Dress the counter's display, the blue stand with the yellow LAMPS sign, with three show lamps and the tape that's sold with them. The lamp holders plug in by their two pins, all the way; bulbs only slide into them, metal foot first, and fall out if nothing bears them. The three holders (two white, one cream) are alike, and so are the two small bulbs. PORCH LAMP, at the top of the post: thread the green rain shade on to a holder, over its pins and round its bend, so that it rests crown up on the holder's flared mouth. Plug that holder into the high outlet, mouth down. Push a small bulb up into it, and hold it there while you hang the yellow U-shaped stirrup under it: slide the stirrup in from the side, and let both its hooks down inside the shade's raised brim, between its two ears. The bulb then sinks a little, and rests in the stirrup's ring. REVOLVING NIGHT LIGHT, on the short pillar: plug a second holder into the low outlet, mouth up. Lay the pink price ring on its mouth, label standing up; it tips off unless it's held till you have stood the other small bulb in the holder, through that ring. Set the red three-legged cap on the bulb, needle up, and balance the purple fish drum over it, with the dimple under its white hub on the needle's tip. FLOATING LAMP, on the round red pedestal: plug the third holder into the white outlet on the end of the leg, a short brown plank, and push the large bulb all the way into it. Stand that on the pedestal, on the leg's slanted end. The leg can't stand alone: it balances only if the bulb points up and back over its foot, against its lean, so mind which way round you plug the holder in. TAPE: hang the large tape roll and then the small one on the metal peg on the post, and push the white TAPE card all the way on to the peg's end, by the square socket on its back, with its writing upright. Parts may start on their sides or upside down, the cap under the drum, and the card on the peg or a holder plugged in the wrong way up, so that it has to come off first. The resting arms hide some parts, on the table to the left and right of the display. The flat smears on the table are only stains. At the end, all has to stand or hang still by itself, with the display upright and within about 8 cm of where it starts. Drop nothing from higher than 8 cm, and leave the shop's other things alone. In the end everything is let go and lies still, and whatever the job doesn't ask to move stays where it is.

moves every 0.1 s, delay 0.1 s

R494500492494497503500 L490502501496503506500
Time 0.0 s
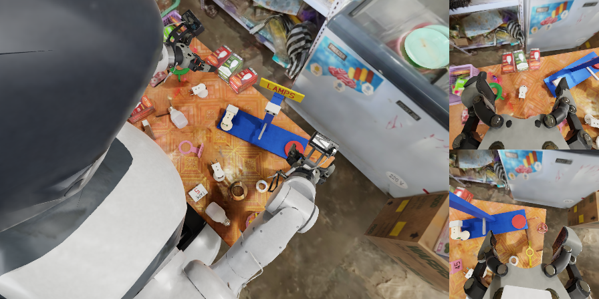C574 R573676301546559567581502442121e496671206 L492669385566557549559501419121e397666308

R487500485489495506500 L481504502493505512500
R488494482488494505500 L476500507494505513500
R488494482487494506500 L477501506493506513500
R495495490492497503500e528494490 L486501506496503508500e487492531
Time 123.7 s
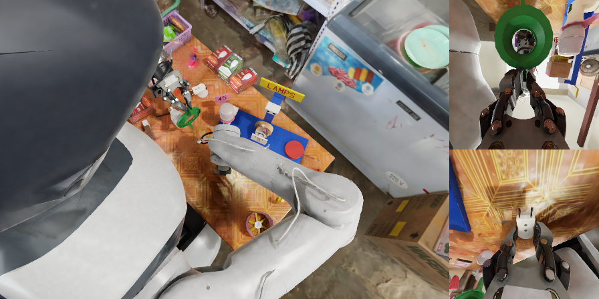C574 R505720301501600500492500400032e553612256 L479671334550554432577509564006e383589371

hold
hold
R500500500500501500516
R500500500500501500516
R500500500500500500514
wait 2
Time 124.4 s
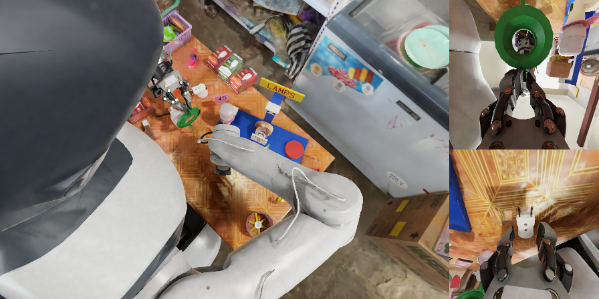C574 R505720301501600500491500400047e553612256 L479671334550554432577509564006e383589371

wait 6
R500486500
R500473500
R501468501502498500480
R503470500503497500480
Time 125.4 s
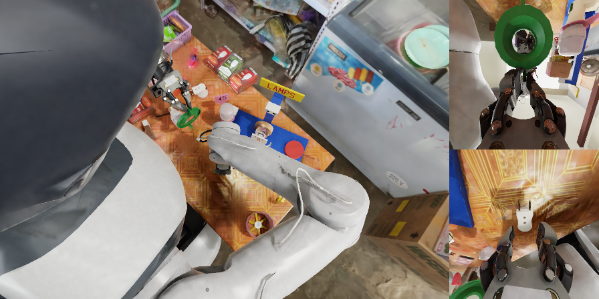C574 R505712301501600500492501400041e555608254 L479671334550554432577509564006e383589371

R505476497504492501487
R507481496506487502500
R508485494507485503500e514493471
R508487492508485503500e514494468 Le504494501
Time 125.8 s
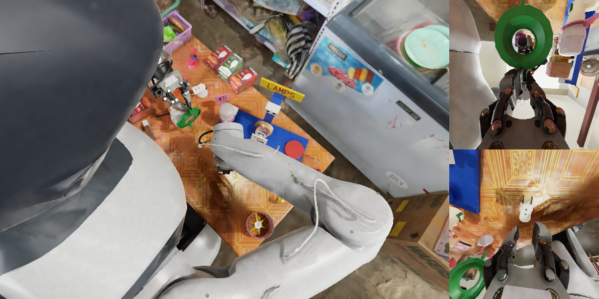C574 R507704300497599510513510401028e559602246 L479671334550554432577509564006e383589372

R507487492508485503500 Le505493501
R508487491507484503500
R509487491508484503500
R509487491508485503500
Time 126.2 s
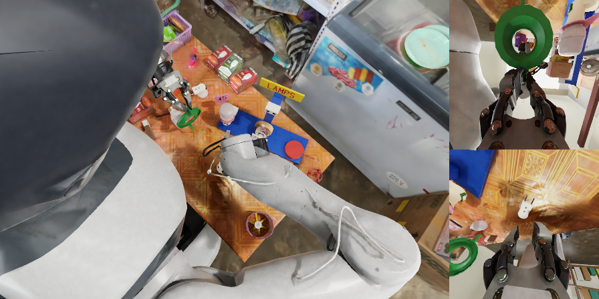C574 R510699297490598519534521408028e563599235 L479671334550554432577509564006e384588372

R509487491507485503500e504478474
R509487492507485502500e502474477
R511486492508484501500
R509486492508484502500
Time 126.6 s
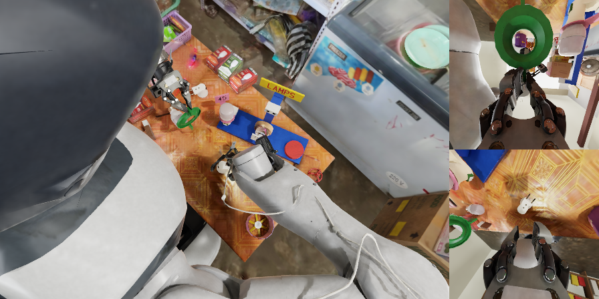C574 R512694294481595526554533422028e564592224 L479671334550554432577509564006e384587372

R509487492508485503500 Le504494501
R509487492508485503500 Le505493501
R510487492507485502500
R510487492507485502500
